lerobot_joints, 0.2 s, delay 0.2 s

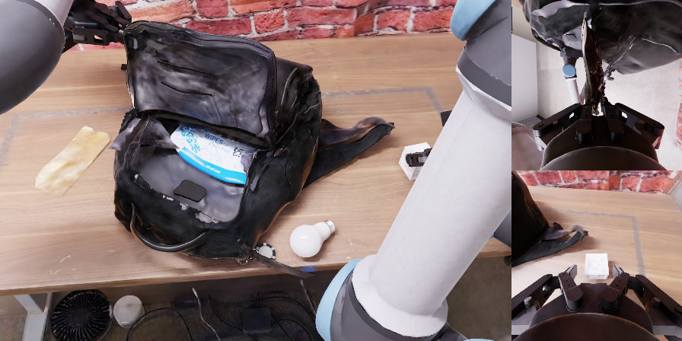R joints -231 -76 145 -183 -55 -51, 478 -402 70, 66 10 -74, 14 -99 -1, 73. L joints -181 -39 41 -20 -147 -18, 622 162 286, -53 -83 -17, 85 -53 -5, 12. Camera -103 24 727, 66 -8 -75, -11 -99 1
{"right_j1.pos": -230.9, "right_j2.pos": -76.4, "right_j3.pos": 144.8, "right_j4.pos": -182.7, "right_j5.pos": -54.8, "right_j6.pos": -51.2, "right_grip.pos": 86, "left_j1.pos": -181.2, "left_j2.pos": -39.4, "left_j3.pos": 41.3, "left_j4.pos": -19.8, "left_j5.pos": -147.5, "left_j6.pos": -18.2, "left_grip.pos": 14}

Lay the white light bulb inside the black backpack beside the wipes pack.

{"right_j1.pos": -221.6, "right_j2.pos": -101.9, "right_j3.pos": 147.1, "right_j4.pos": -156.0, "right_j5.pos": -68.3, "right_j6.pos": -25.8, "right_grip.pos": 100, "left_j1.pos": -181.2, "left_j2.pos": -39.4, "left_j3.pos": 41.3, "left_j4.pos": -19.8, "left_j5.pos": -147.5, "left_j6.pos": -18.2, "left_grip.pos": 0}
